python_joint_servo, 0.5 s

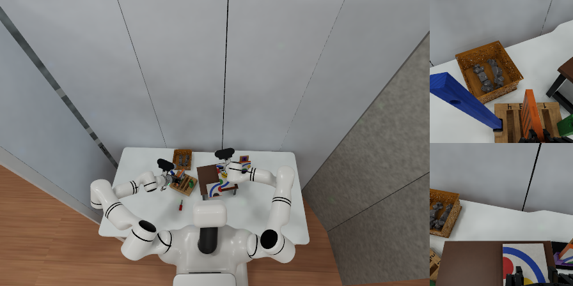R joints 77 83 -145 -89 -124 -68 248, 461 -60 198, 49 11 -87, 22 -97 0, 40. L joints -39 -64 147 101 -49 -36 -48, 414 219 134, 48 -21 -85, -40 -92 0, 11. Camera -158 -34 1384, 55 3 -83, 4 -100 -1
right.servo_j([1.340, 1.455, -2.535, -1.556, -2.169, -1.183, 4.323])
right.gripper.move(0.040)
left.servo_j([-0.675, -1.116, 2.567, 1.755, -0.850, -0.632, -0.842])
left.gripper.move(0.011)

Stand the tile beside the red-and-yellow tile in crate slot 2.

right.servo_j([1.340, 1.458, -2.535, -1.554, -2.170, -1.181, 4.324])
left.servo_j([-0.668, -1.144, 2.574, 1.723, -0.835, -0.618, -0.833])
left.gripper.move(0.000)
